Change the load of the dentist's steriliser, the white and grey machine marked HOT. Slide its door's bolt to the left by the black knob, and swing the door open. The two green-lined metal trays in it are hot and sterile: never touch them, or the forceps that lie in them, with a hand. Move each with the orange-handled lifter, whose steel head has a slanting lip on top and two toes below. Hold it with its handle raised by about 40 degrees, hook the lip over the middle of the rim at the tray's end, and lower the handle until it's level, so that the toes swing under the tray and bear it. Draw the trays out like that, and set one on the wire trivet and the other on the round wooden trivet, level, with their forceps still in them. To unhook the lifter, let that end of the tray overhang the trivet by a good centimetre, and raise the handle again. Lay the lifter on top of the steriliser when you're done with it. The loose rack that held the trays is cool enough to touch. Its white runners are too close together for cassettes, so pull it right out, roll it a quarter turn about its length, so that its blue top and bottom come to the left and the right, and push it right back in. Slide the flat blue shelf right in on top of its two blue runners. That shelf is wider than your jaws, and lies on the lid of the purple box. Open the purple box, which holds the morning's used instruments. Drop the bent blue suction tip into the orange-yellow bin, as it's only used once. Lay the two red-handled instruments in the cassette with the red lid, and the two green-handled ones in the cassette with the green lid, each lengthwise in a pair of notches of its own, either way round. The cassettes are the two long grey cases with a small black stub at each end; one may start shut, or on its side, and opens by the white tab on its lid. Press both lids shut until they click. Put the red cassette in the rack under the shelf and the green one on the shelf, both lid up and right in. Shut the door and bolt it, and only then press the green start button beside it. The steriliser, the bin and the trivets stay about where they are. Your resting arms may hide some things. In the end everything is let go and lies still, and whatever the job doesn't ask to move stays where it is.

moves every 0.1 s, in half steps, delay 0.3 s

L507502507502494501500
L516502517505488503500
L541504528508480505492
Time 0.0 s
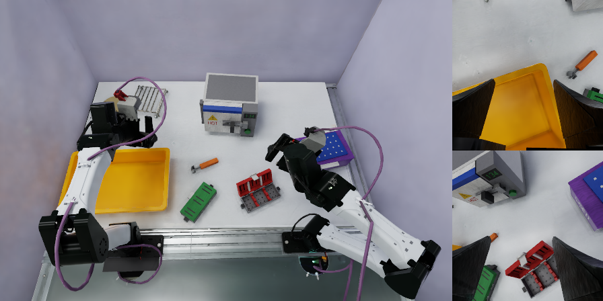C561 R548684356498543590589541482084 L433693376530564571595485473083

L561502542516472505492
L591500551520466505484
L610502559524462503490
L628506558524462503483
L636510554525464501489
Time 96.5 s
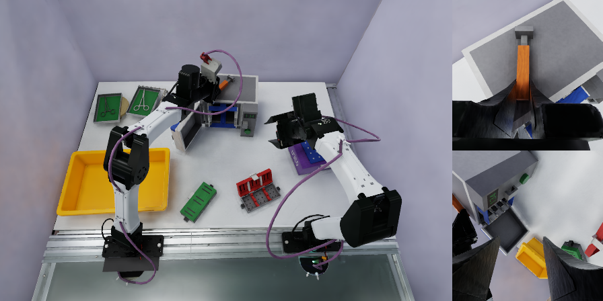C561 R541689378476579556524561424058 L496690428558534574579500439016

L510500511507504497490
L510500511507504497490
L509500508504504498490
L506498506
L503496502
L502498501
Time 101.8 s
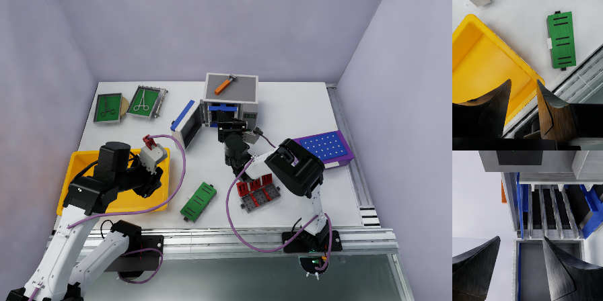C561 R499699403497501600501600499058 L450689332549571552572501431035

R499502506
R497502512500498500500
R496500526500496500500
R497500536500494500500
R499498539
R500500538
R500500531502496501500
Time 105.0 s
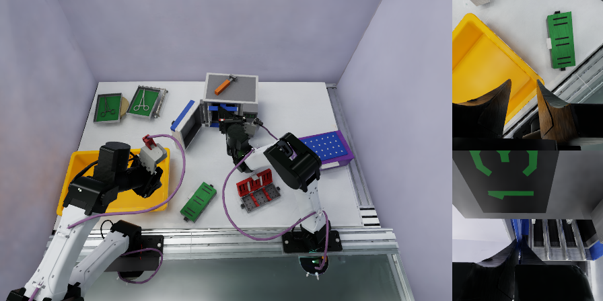C561 R499699412495499600500600501003 L450689332549571552572501431035

R509496402497510501498
R508496397497510501498
R507496394497510501498
R508496392497510501498
R507494389498510499498
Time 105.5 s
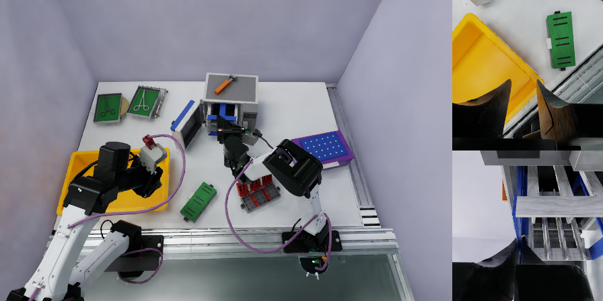C561 R498699398498499600500600501003 L450689332549571552572501431035

R510492386498510499498
R506490384498508496498
R504488383497508493498
R499488403497504482498
R497492421496500472498
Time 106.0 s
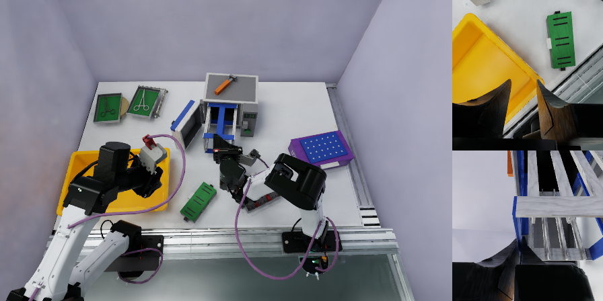C561 R495699378500500600501600500003 L450689332549571552572501431035

R497512451494494445498
R496530472493490420498
R498546487492490396498
R496554491490486379498
R490548494489484373498
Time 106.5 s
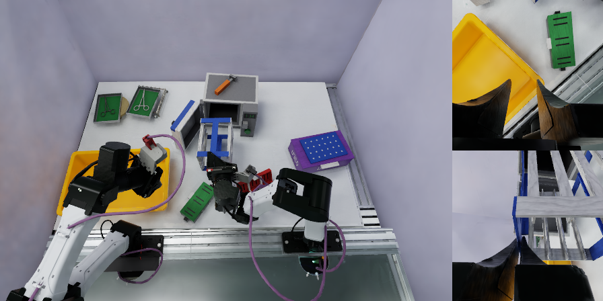C561 R491698361496502600515599499003 L450689332549571552572501431035

R485538493489482373498
R488532493490482376498
R494536491489482373498
R495536490489482380498
R494538491488482387498
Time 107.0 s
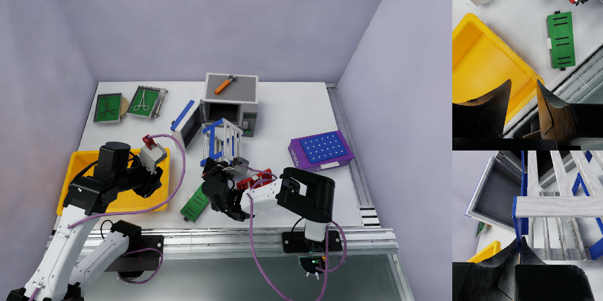C561 R488707362494512599578563497003 L450689332549571552572501431035

R492538495490484407498
R490532501491486426498
R492520514493488454498
R492506528495490474498
R501500536497492486498
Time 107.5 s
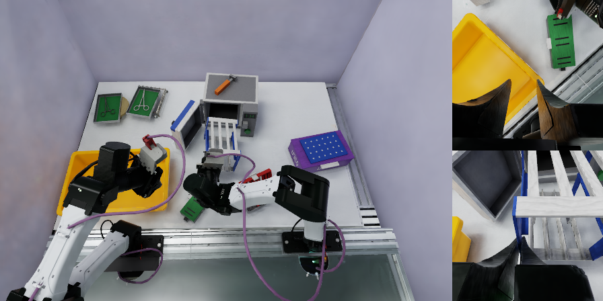C561 R485710362494519598599515503003 L450689332549571552572501431035

R508496545499496494498
R511496540499500497498
R510496530
R505498515
R500496507
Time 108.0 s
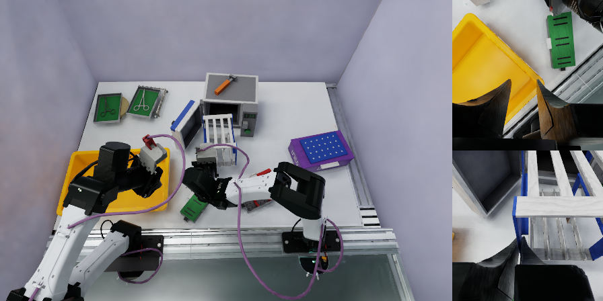C561 R484712367492523597600500508003 L450689332549571552572501431035

R500498504
R502498504
R502496504
R502498504
R502498504
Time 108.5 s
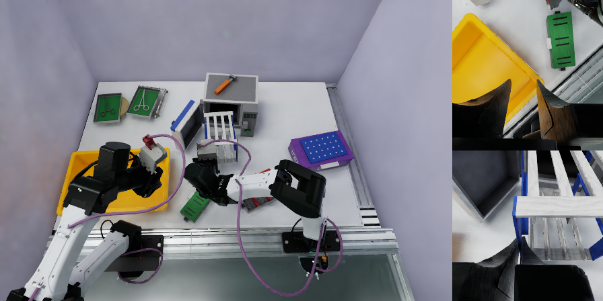C561 R485712369492524597600499509003 L450689332549571552572501431035

R502498504
hold
hold
hold
hold
R500498507
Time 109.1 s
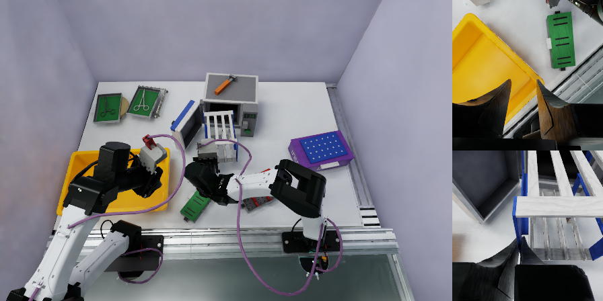C561 R485711369492523597600500508003 L450689332549571552572501431035

R499498513
R500496526
R499494535
R499494535
R498492529502500501498
R494492517
R490492508
R488492504
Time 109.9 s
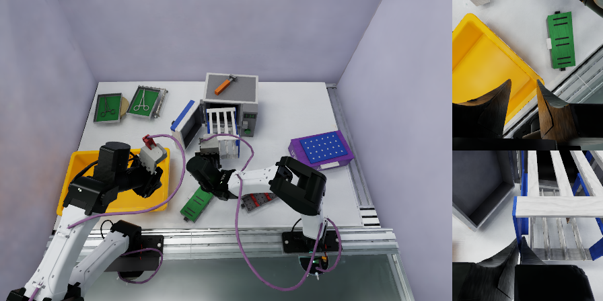C561 R487712374494524597600499507003 L450689332549571552572501431035

R489492503
R489492503
R489492503
R490492501
R494496501
hold
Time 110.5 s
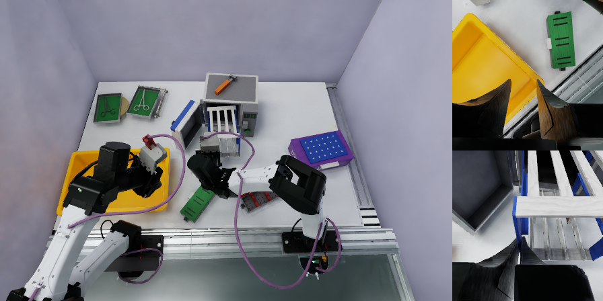C561 R487711376494523597600499507003 L450689332549571552572501431035

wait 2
R504496500
R509492501
R512486507504504500498
R518480513508508503498
R514480523514514504498
R513482529517518506498
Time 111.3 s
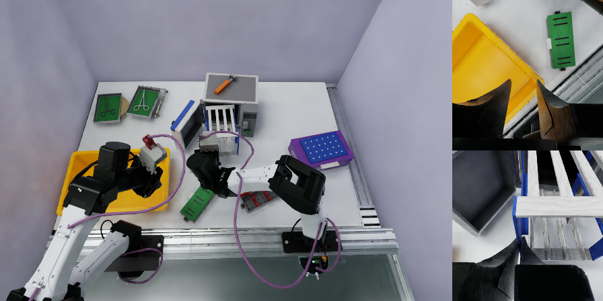C561 R486710376493523597600499508003 L450689332549571552572501431035

R508494533520522503498
R504500535518524502498
R500500542518524502498
R501500548515522502498
R503500552512516500498
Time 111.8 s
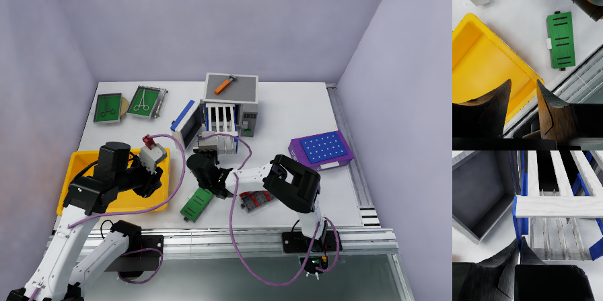C561 R485711378497515599600500503003 L450689332549571552572501431035

R507502554508512498498
R512502552506510499498
R517504553503508499498
R522502549500508500498
R524500545500506500498
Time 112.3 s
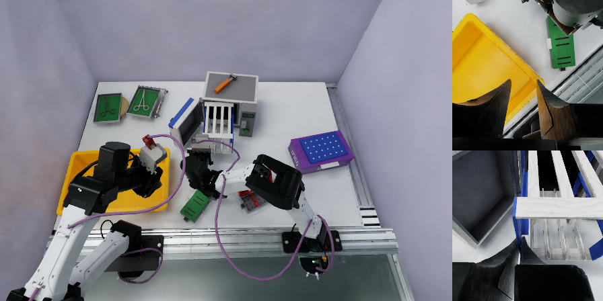C561 R481713382503510599600500497003 L450689332549571552572501431035

R526502542500506500498
R526502542500506500498
R526502542500506500498
R526502542500506500498
R527502540500506500498
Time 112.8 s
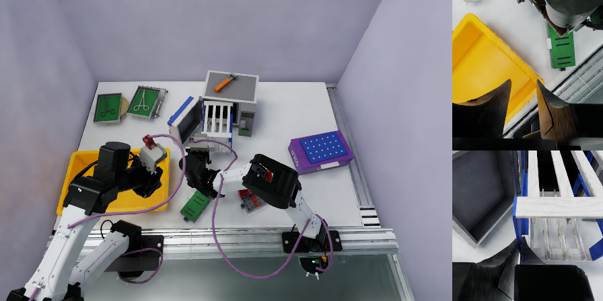C561 R480713383504509600600500496003 L450689332549571552572501431035

R527502540500506500498
R527502540500506500498
R527502540500506500498
R527502540500506500498
R527502540500506500498
R527502540500506500498
R500500500500500500498
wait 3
R502502501498500499498
R503506499494500499498
R504508498492502497498
R506508494488502497498
R508504491489502498498
R509500489488502500498
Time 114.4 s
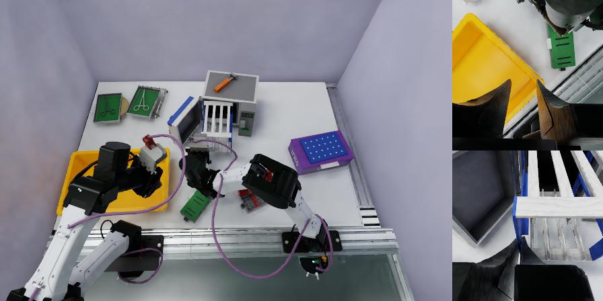C561 R480714383504509599600499496003 L450689332549571552572501431035

R510498487488502500498
R511496486488502500498
R508492486490502501498
R507488488493500503498
R507488488495500504498
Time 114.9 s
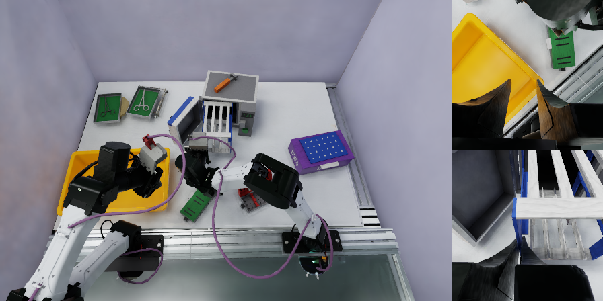C561 R480714383506513599600499494003 L450689332549571552572501431035

R506490490
R506490490
R506490490
R506490490
R506490490
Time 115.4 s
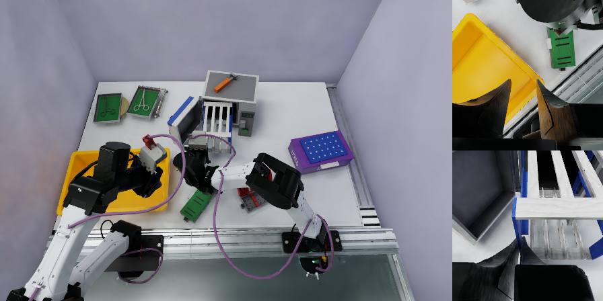C561 R480714383506515599600498494003 L450689332549571552572501431035

R506490490
R507492493
R508496495
R506498499
hold
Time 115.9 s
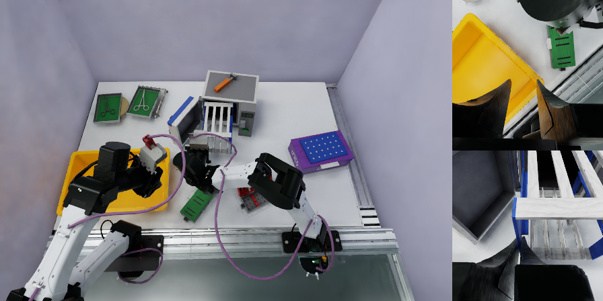C561 R480713382506517598600500494003 L450689332549571552572501431035

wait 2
R506498506499504497498
R511498512496506495498
R511492512498506496498
R510484514500504500498
R508482514
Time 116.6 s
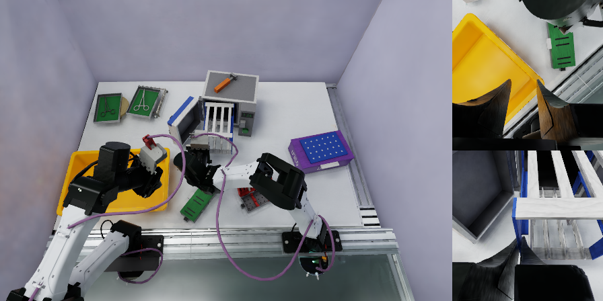C561 R481713382506517598600499494003 L450689332549571552572501431035

R506480513502504504498
R503484511
R500488507
R500490507
R500490507
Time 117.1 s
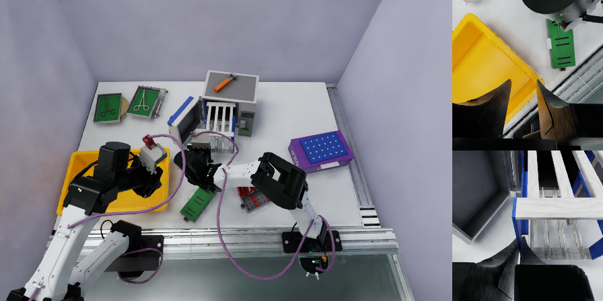C561 R483713382507518598600498493003 L450689332549571552572501431035

R500490507
R499490506
R499490506
R500490504
R499494502
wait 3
R500498504502502501498
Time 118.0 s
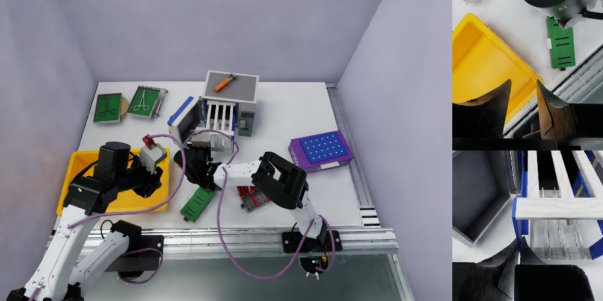C561 R482712383507518598600499493003 L450689332549571552572501431035

R499496509503504502498
R499496516506504501498
R502500520506506501498
R501502522506506501498
R501506524506506499498
R501508522506506499498
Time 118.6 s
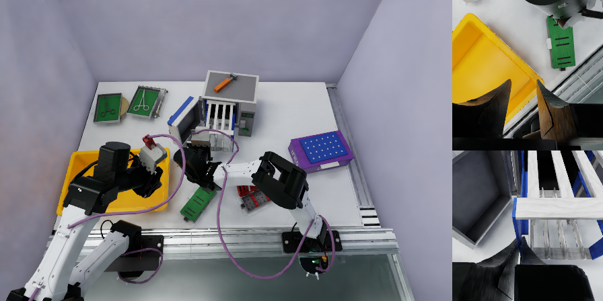C561 R482711383507518598600500492003 L450689332549571552572501431035

R500508519504506498498
R500508514504506498498
R500510512504506498498
R501510510504506498498
R501512510504504498498
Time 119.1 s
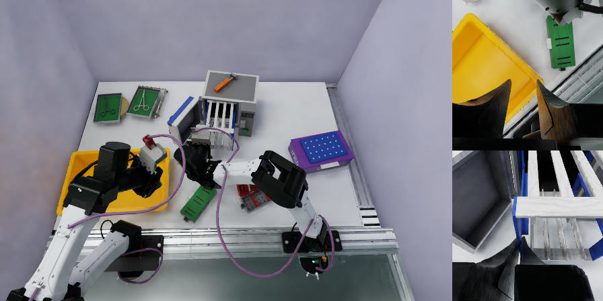C561 R482710385508517598600501492003 L450689332549571552572501431035

R502510508
R502510504
R502508501
R503506499
R504506498
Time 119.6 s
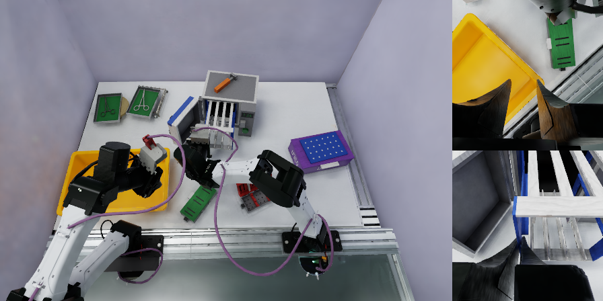C561 R482711387509515598600500490003 L450689332549571552572501431035

R504506498
R504506498
R504506498
R504506498
R504504498
R504504498
R504506498
R504506498
R502504501503502499498
R498502503504504500498
R496502507507504500498
R495502508509506501498
R493502512511506502498
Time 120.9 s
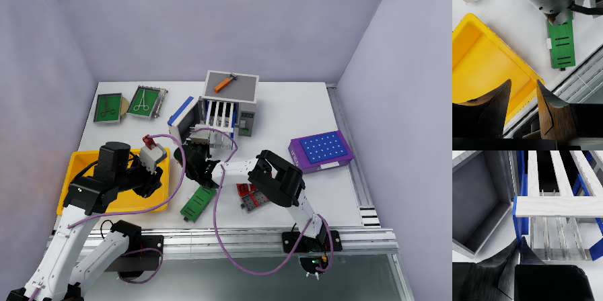C561 R482711387510514598599500490003 L450689332549571552572501431035

R492500514512506500498
R491502523510504499498
R491502530507502500498
R494502541503500499498
R496500549
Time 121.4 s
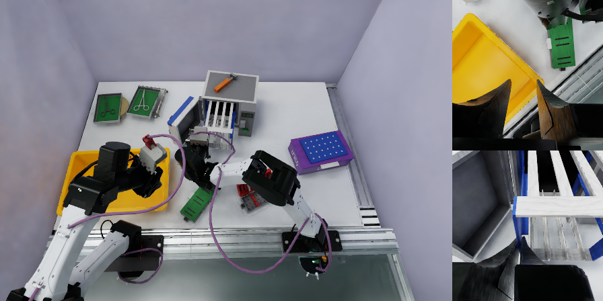C561 R481713388512510599599500488003 L450689332549571552572501431035

R499498551
R500500549
R501500540
R501500536500498500498
R499500528
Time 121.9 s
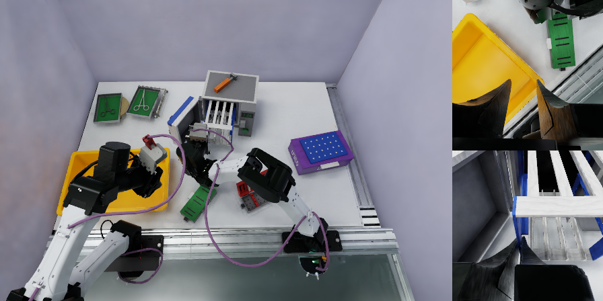C561 R481713394515508599599500485003 L450689332549571552572501431035

R499500521
R498500515
R497500512
R497500512
R497500512
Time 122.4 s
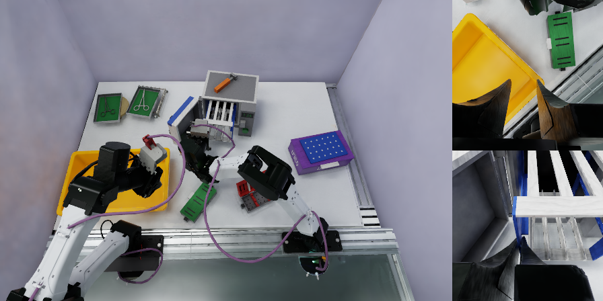C561 R482713398514508599599500485003 L450689332549571552572501431035

R497500512
R497500508
R497500505
hold
R496500500
R497500498
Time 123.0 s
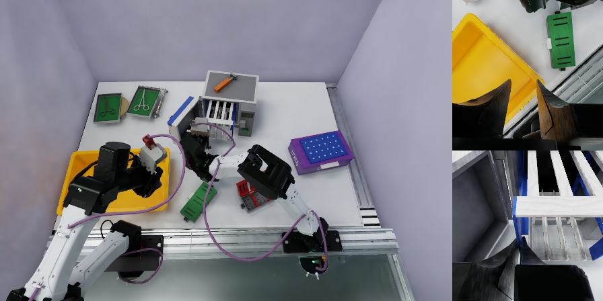C561 R482713399515508599599500485003 L450689332549571552572501431035

R495500497
R495500497
R497500498
R497500498
R497500498
R497500498
R495500504
R496500510498496499498
R497500524
R497502536499494497498
R499502551499494497498
R501504559498492496498
